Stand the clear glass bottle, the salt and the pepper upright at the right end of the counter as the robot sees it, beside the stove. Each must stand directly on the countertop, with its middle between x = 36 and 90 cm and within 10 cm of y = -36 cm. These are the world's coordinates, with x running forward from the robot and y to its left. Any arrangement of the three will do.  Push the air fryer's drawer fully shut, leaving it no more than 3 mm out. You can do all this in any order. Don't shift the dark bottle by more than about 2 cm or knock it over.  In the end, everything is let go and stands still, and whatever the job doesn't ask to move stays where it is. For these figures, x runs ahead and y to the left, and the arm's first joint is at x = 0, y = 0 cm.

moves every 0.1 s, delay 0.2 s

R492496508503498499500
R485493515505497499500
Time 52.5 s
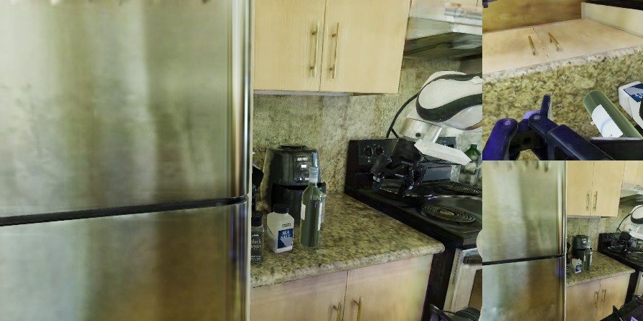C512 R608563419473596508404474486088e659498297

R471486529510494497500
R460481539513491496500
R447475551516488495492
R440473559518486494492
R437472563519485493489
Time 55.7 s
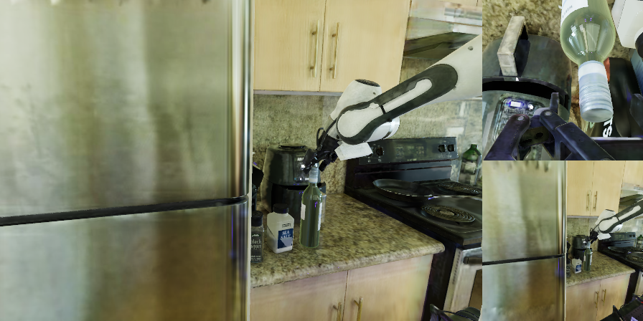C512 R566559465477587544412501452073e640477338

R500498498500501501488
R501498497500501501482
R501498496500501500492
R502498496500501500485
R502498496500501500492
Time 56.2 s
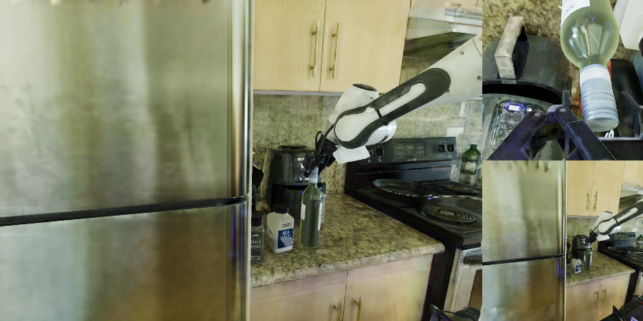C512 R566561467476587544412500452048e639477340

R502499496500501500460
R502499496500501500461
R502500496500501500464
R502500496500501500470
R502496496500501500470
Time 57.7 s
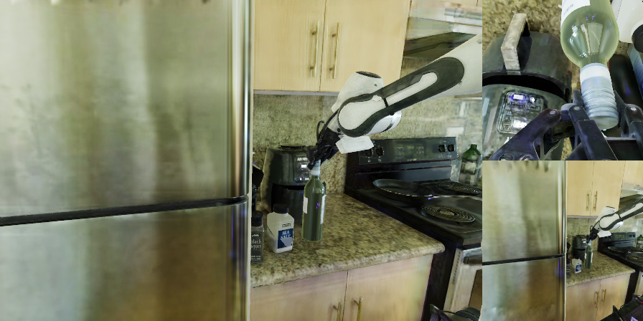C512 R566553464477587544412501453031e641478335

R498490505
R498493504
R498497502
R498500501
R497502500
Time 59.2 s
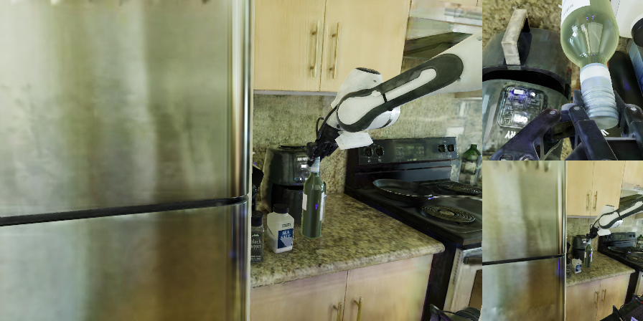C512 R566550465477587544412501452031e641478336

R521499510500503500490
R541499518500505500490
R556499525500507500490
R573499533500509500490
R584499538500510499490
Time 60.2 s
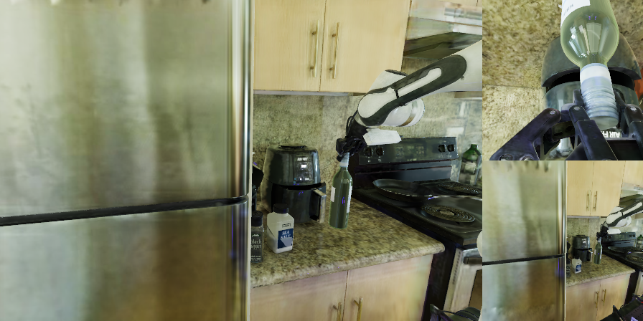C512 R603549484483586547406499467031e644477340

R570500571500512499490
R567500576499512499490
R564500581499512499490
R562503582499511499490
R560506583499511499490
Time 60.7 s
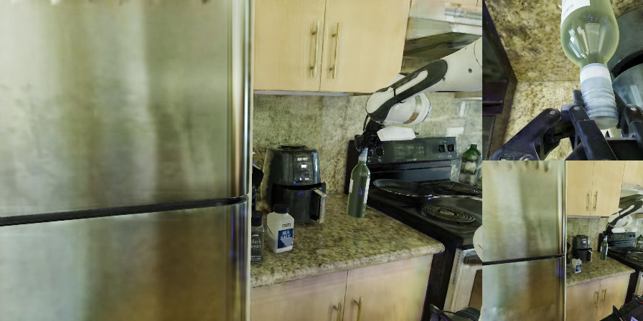C512 R631548506490586550402499482031e642477356

R549515569499509499490
R538523556498508499490
R523526537498505499490
R513525523498503500490
R507518513
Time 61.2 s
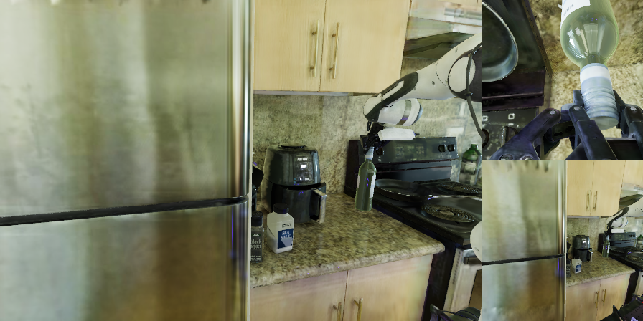C512 R651552530497586551400500494031e638482379

R505513507
R505508504
R505506503
R504505502
R504505502
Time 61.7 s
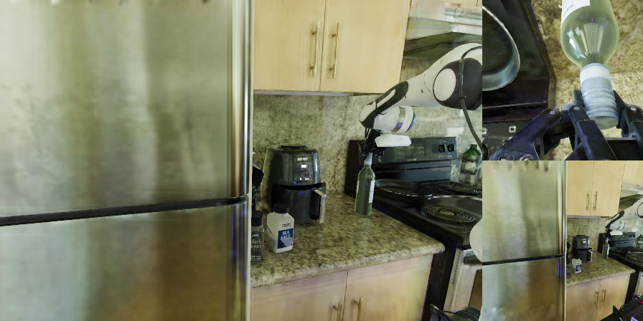C512 R652560534498587549400500495031e637485386

R502504500
R500503499
R498502498502500500540
R497501497502500501540
R497501497501500501540
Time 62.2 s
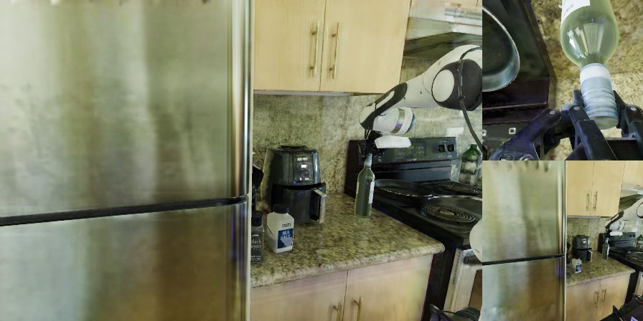C512 R652561534498587549400501495031e637486387

R498504494500501501533
R499506493499501501523
R499507492499501501514
R499507492
R500507492
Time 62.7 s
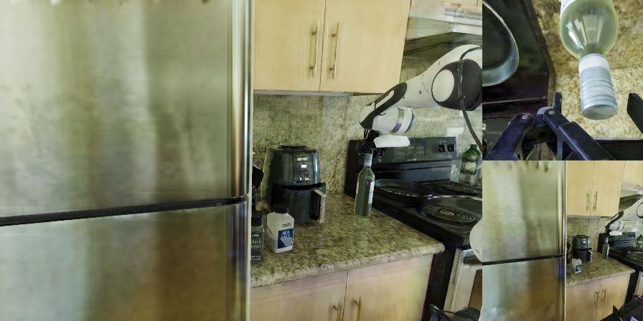C512 R652559536498586551400501495070e637486387

R500506493
R501504494
R501502495
R501500497
hold
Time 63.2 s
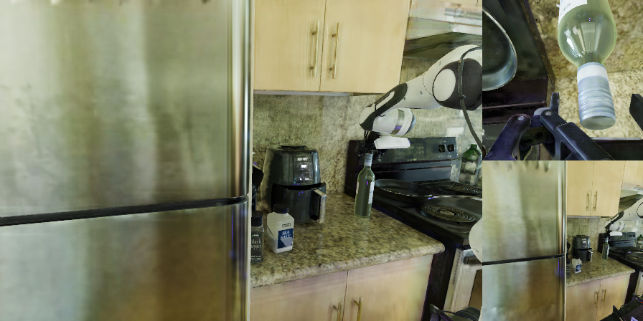C512 R652561534498587550400500495073e637485386

hold
hold
hold
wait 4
R501497490
R501494479
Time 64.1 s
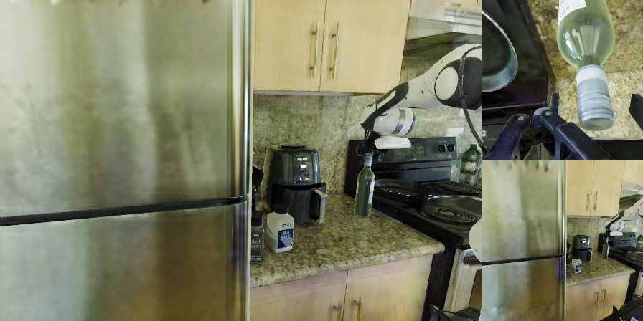C512 R652561533498587550400499496073e638485385

R497492457
R493491439
R473506431500495501485
R453522428500490501485
R437539434500488501474
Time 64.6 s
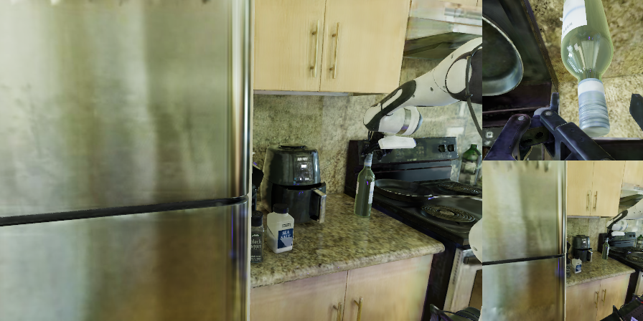C512 R652560525499587550400501496072e639482378

R430550440500486501485
R430554446500486500474
R433554449500486500483
R435552452501486500474
R436551454501486501480
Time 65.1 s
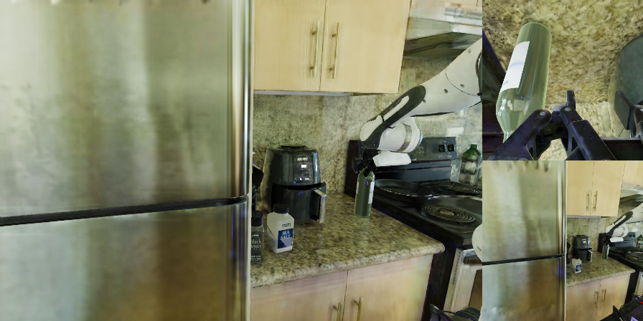C512 R629575504492587549402501483041e638478365

R437549457501487501477
R438548460500487501487
R445541480500489500483
R451534500500491499492
R466522517501495499495
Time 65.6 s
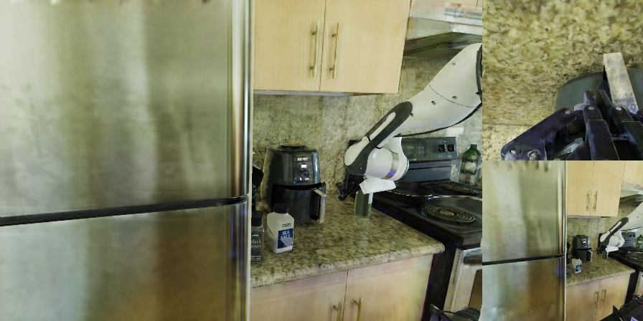C512 R603594487483587547406499466007e635478365

R478513528
R486507532
R490504531
R490503530
R489503529
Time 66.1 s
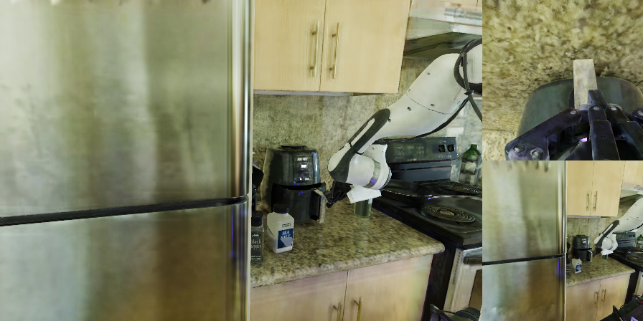C512 R592600488481587546408500461001e628480372

R489503529
R488504528
R488504528
R488503528
R488503527
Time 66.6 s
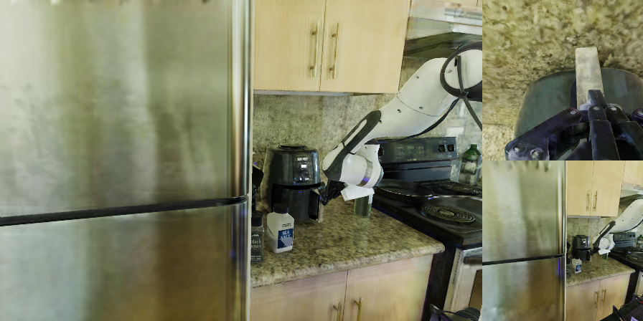C512 R589600494480586547408500461001e626482376

R489503526
R489502526
R489502526
R489501526
R489501526
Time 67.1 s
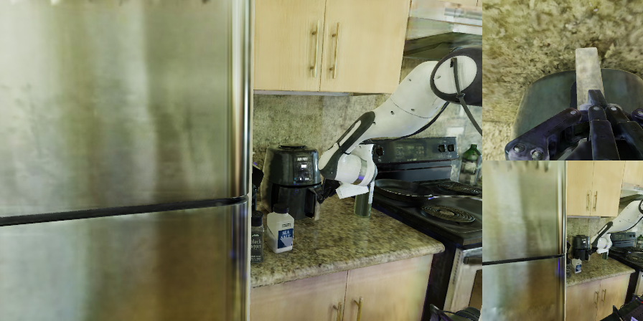C512 R587600499480586547408500461001e624484380

R490500525
R490500525
R500500500
hold
hold
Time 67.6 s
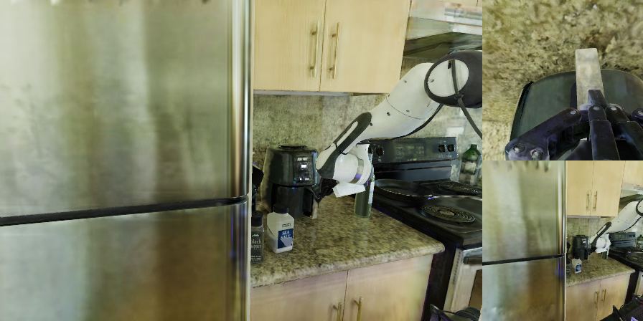C512 R585600502480587546408500461001e623485381

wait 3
R504497495
R506495490
R510490481500499500514
R513486474499498499511
R508479461498496499528
R501473450497495499518
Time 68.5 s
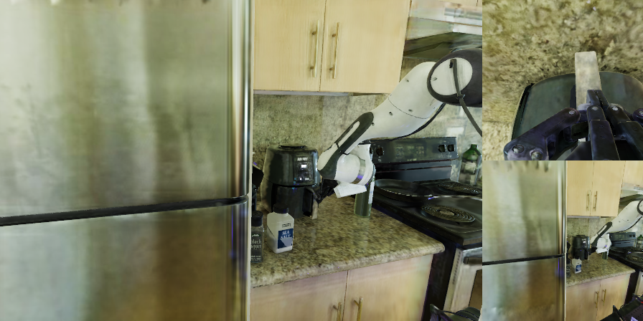C512 R586600500481587546408500461008e624484379

R478471440495494499529
R458469436494493499519
R444469436494493499523
R437471439494494498514
R436472442494494498525
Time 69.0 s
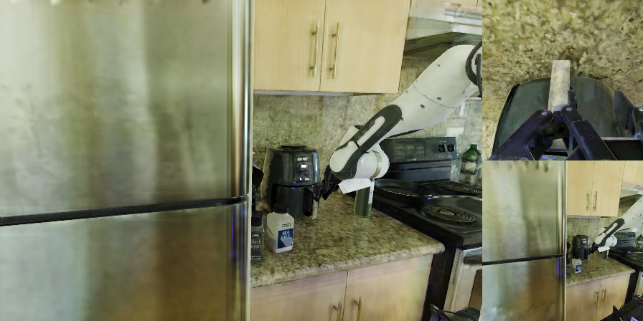C512 R580591484480588543411502454043e631479366

R437473445494494497516
R439475449494495497524
R440475454495495497517
R445486466495496497516
R451498476496496497508
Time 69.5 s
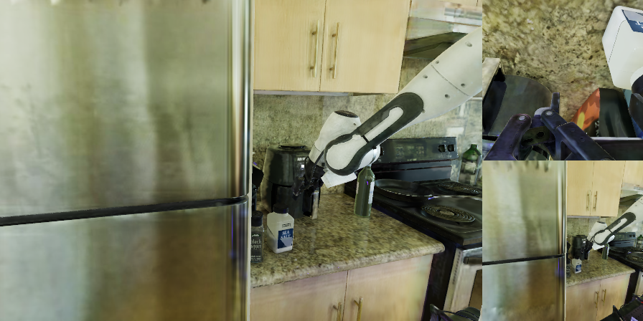C512 R555582462478591536416500447076e634477355

R467510491496498497507
R478519502497499498500
R487518508497500498500
R491512510
R492505509
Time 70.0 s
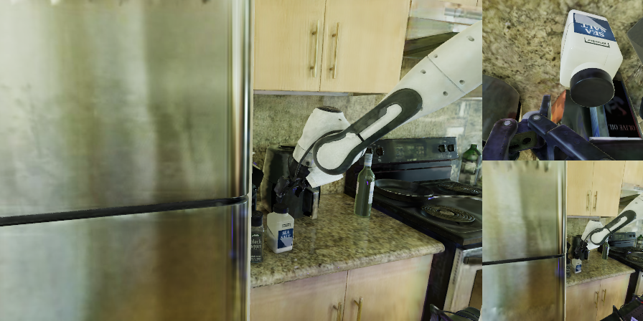C512 R541582453478592532418500443088e631477355

R492501508
R493499508
R494500507
R495501506
R497502504
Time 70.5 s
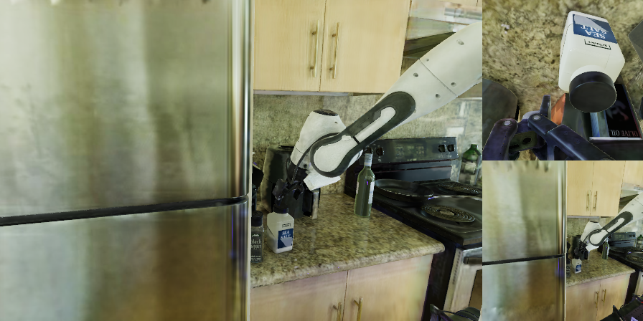C512 R540583454479592531418500443088e629477357

R499501502
R500500500
hold
R501499498
R501499497
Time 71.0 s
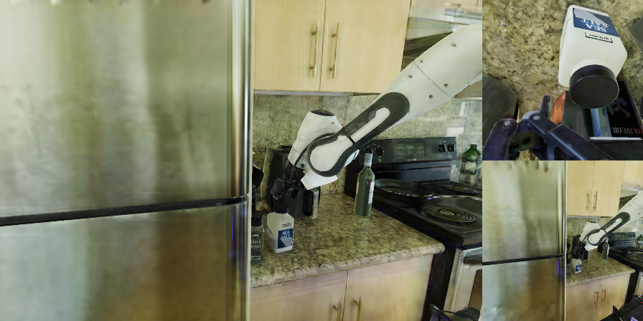C512 R539584456478593531418500443088e628478359

R501499498
R501499498
R502499499
R502499499
R502499499
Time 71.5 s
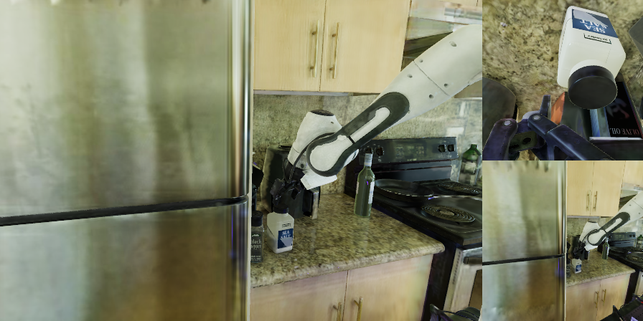C512 R539584455479593531418500443088e628478359

hold
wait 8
R498508502
R496514505
R493521508
R489528512
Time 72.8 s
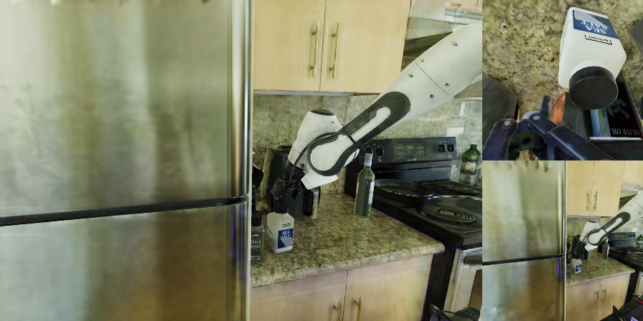C512 R539584455479593531418500443088e628478359

R488527514
R487525515
R489517514
R490509512
R491504511501500502491
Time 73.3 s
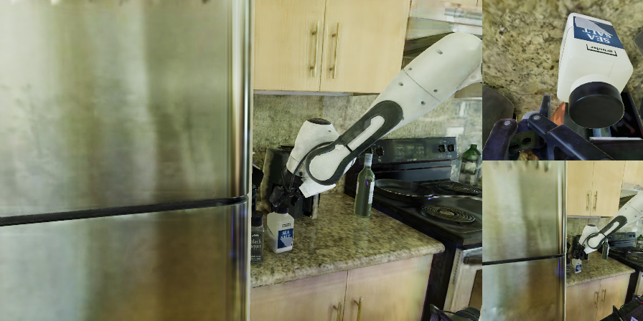C512 R539591456480593530418501443088e625479363

R492502510501500502491
R492502510501500502485
R493502509501500502493
R493502509501500502486
R493502509501500502492
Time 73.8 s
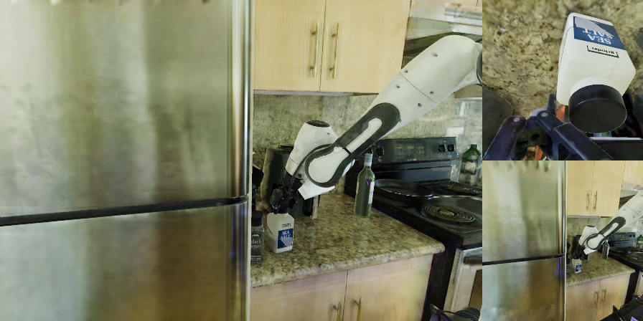C512 R538592456480593530418501443075e624479364

R494503508501500501460
R496503506501500501460
R498502504500500500460
R500502502500500500460
R500498501500500500460
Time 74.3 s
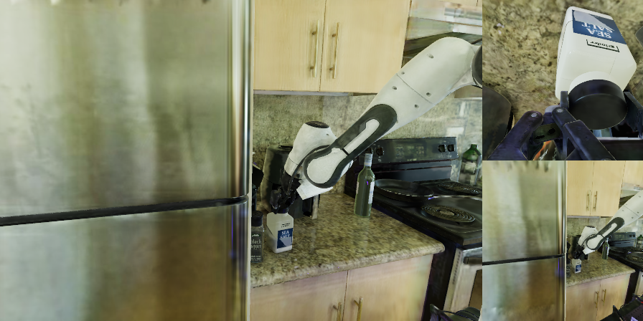C512 R537593458479593531418500443056e623479365

R501494500500500500460
R501484499
R501474499
R501467499
R500460499
R501463497
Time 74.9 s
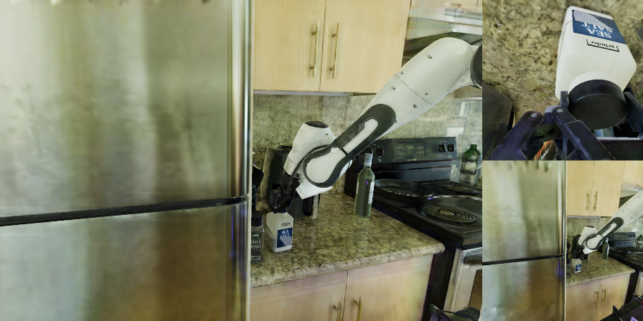C512 R537592459479593531418500443056e623479365

R501469495
R502476493
R502480492
R502481492
R502481492
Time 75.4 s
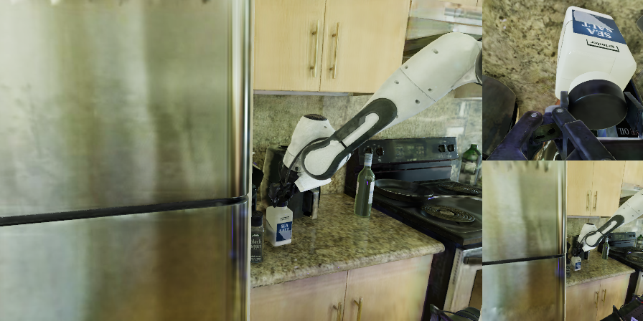C512 R536587460480593532417501444056e624479364

R501482493
R502486495
R502493497
R502500499
R502504500
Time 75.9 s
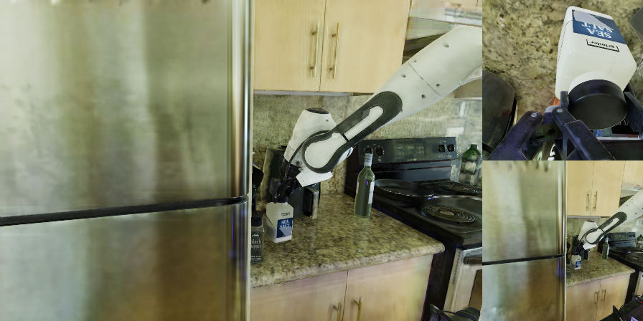C512 R536582458479593531418500443056e626478361

R501506500
R500504501
R499502501
R498501502
R498500502
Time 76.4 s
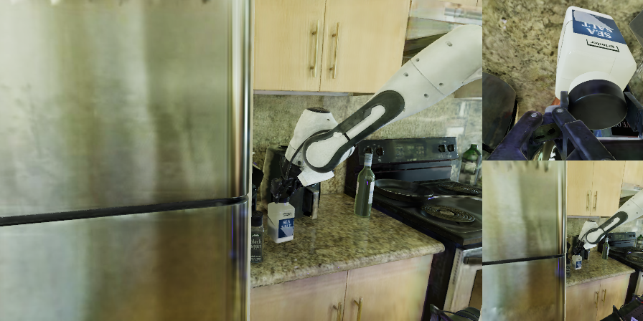C512 R537582458479593531418500443056e627478360

R498500502
R508500506501501500490
R519500510501503500490
R538500517500505500490
R554499521500507500490
R572497526501508500490
R583495527501510500490
R590494527501510501490
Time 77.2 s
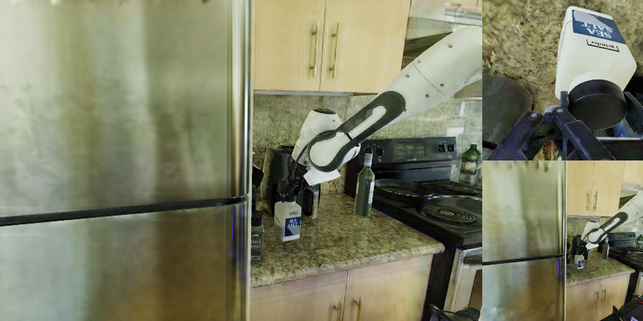C512 R547583464481593531415500448056e629478360

R591494526501511501490
R591494526501511501490
R589494526501511501490
R587495526500510501490
R585495527500510501490
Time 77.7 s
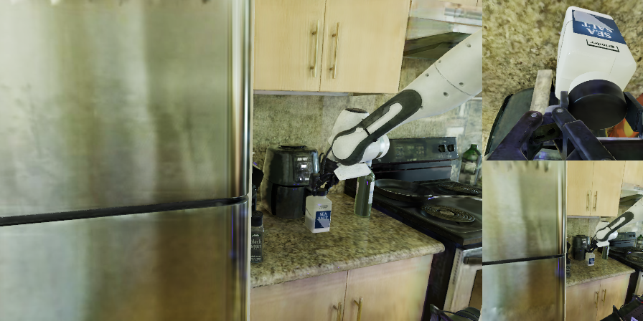C512 R581583477486593534408501461056e636477357

R585496528500510501490
R585496530500511500490
R584495532500511500490
R584495536500511500490
R584497539500511500490
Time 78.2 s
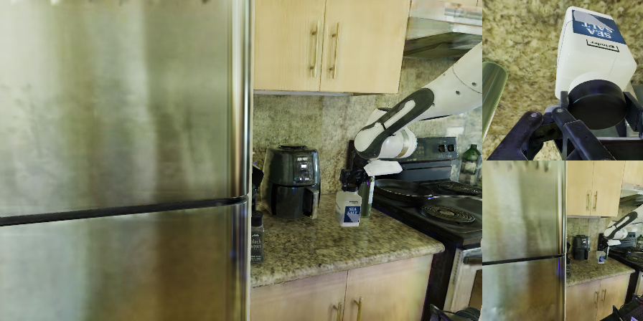C512 R616582487491593536403500475056e640477358

R585499541499510499490
R582504541498510499490
R580508541498510499490
R562517535498508499490
R545525529497506499490
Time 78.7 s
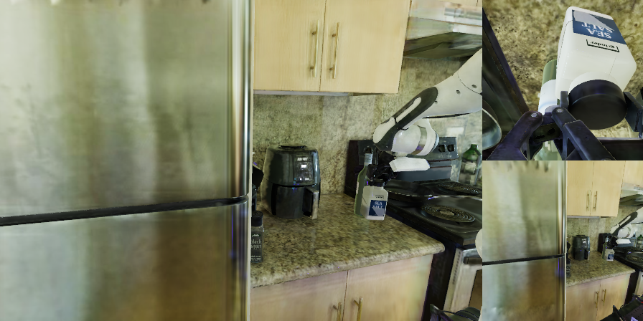C512 R649581498495592539401499490056e642478364

R524527522497503499490
R511526517
R504520514
R502514512
R501509510
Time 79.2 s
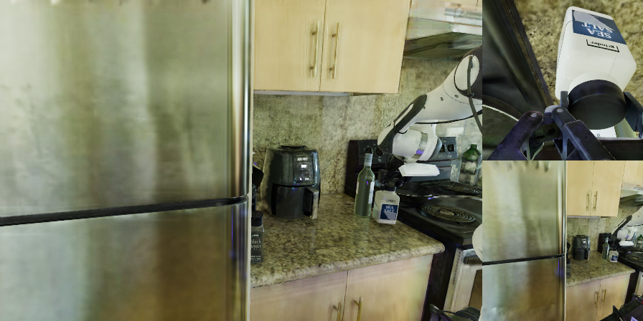C512 R664589504498593537400499497056e640481376

R500507509
R500505509
R501504508
R499503507
R497503506
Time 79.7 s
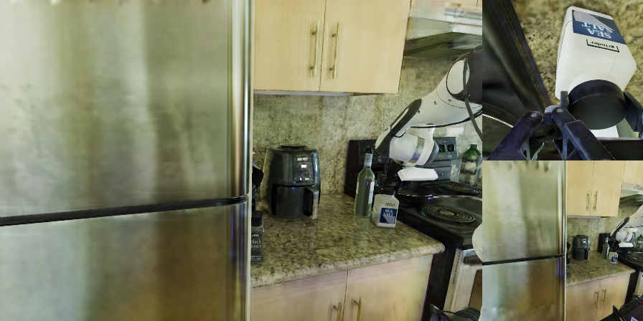C512 R664593505498593537400499497056e639482379

R495503505500499499532
R495503504500500499532
R496503504500500499532
R497504502499500499524
R497506499499500500514
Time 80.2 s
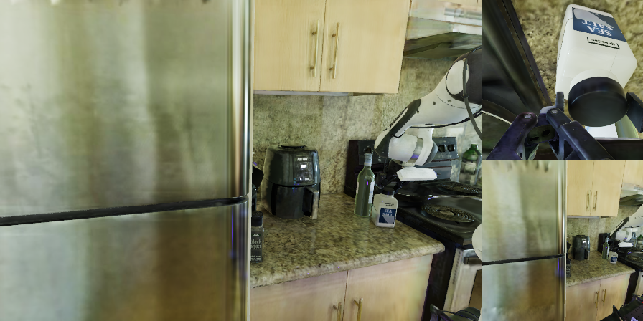C512 R664592506498592538400500496069e639482380

R497507498
R497508498
R497508498
R497508498
R498507498
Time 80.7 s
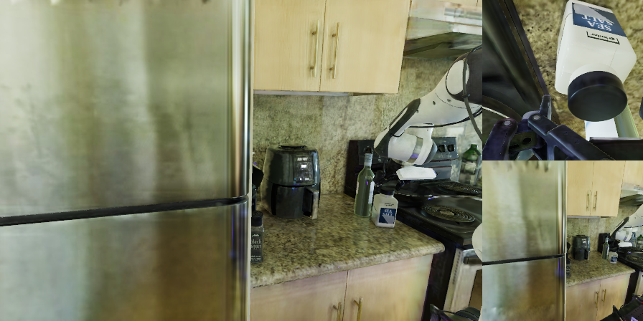C512 R663592507498592539400500496088e639482380

R499505498
R499502499
hold
hold
hold
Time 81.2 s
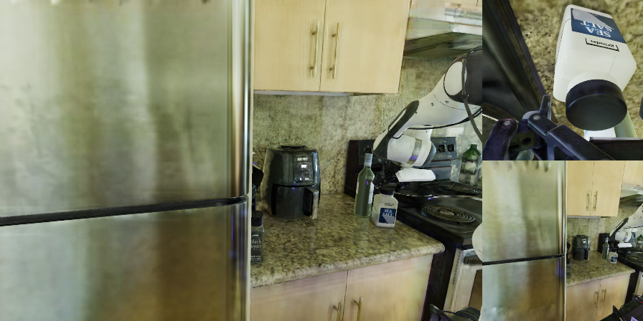C512 R663594506498593538400500496088e639483380

R500487496
R500476491
R495457481
R489442469
R463448456499493500500
R441459447499487501500
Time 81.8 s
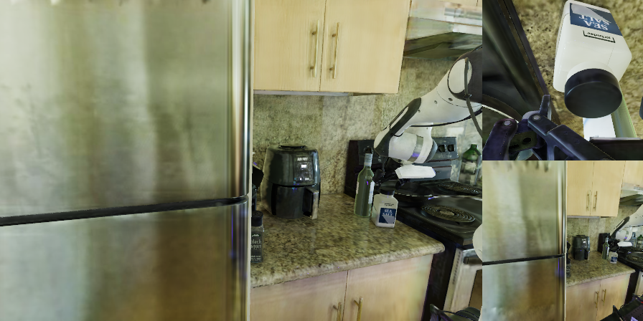C512 R662588506499592539400501497088e640481376

R422477443499483501500
R412490443498482500500
R411497445498482499500
R413499447499483499500
R416499449499483499500
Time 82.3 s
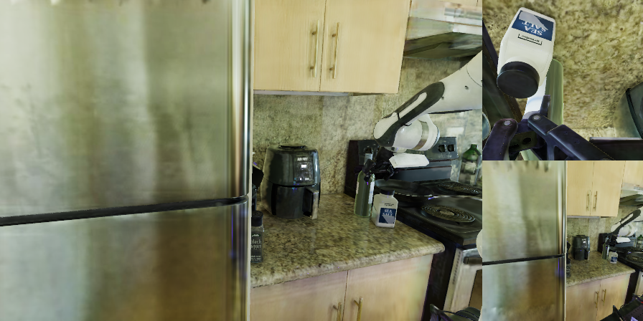C512 R638576492492592538402499481088e643477357

R419498451500483499500
R420497452500483498500
R420496454501483498500
R420496455501483498500
R420496456501483498500
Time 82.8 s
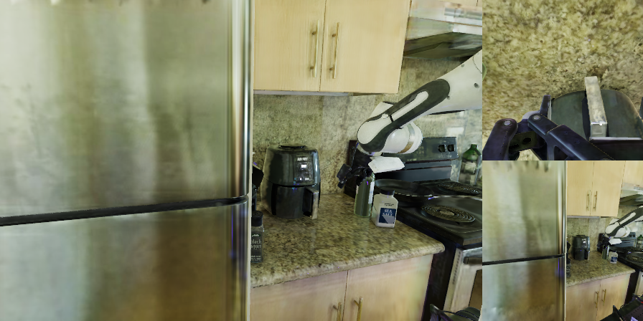C512 R603577476483593534409498459088e644477348

R420497458501483499500
R420497459501483499500
R419498460501484499500
R417498463500484500500
R415499466500484500500
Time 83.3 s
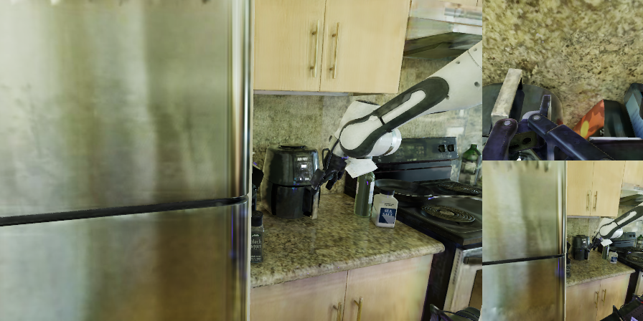C512 R570577459477593530421500439088e642477346

R412499469500484500500
R411501472500484500500
R409502473500485500500
R418509480500486500500
R427517487500488499500
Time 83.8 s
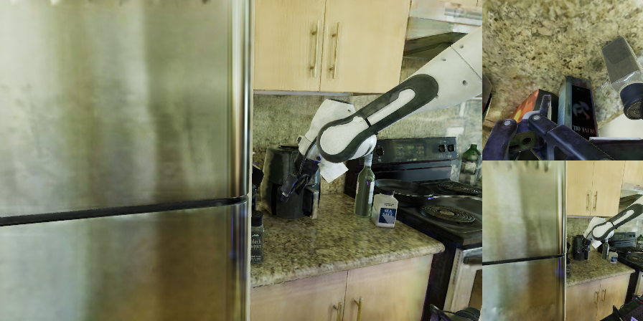C512 R538576442471592524436500423088e636477349

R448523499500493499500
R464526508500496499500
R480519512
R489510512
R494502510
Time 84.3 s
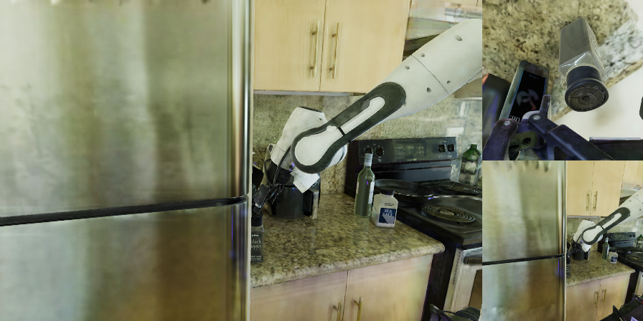C512 R517583435468593520446499416088e625478358

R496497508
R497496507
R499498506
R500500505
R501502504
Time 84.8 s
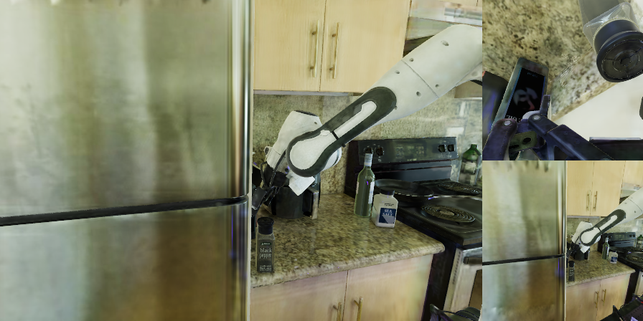C512 R515584437468593520447500415088e623479360

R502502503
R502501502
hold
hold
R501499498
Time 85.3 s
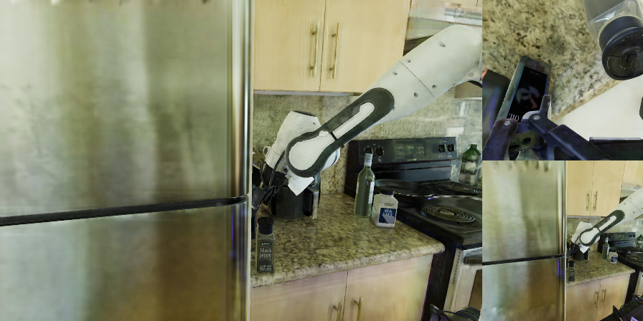C512 R515584438468593521446501416088e622479361

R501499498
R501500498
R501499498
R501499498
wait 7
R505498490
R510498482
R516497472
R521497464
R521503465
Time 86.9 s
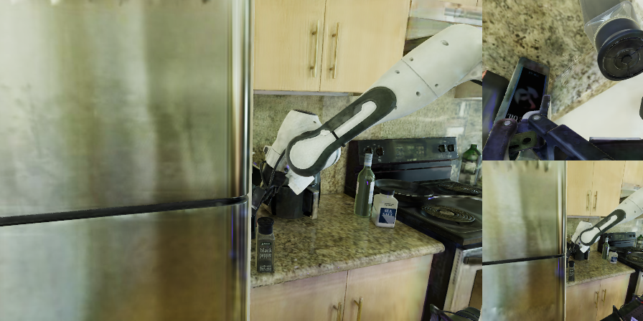C512 R515584436469593520446500416088e623479360

R518510467
R509521481
R500530494
R495531503
R491530507
